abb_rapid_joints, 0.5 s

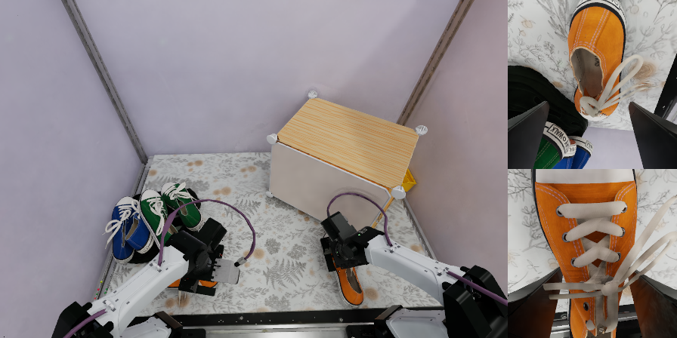R joints 29 76 41 -41 17 19, 208 -234 54, 34 -15 -93, 10 -97 20, 70. L joints -33 68 46 -61 -5 67, 181 244 98, 16 1 -99, -97 16 -15, 86. Camera -110 64 894, 66 -1 -75, -2 -100 0
T_ROB_R: MoveAbsJ [28.5,76.3,40.6,-40.6,17.2,19.0], vmax, fine, tool0;
T_ROB_R: g_MoveTo 69.5;
T_ROB_L: MoveAbsJ [-32.7,68.0,45.6,-60.7,-4.8,67.1], vmax, fine, tool0;
T_ROB_L: g_MoveTo 86.1;

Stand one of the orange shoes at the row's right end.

T_ROB_R: MoveAbsJ [28.7,78.1,38.2,-35.7,17.5,19.2], vmax, fine, tool0;
T_ROB_R: g_MoveTo 29.0;
T_ROB_L: MoveAbsJ [-42.6,83.4,39.4,-49.6,-19.2,55.0], vmax, fine, tool0;
T_ROB_L: g_MoveTo 86.7;
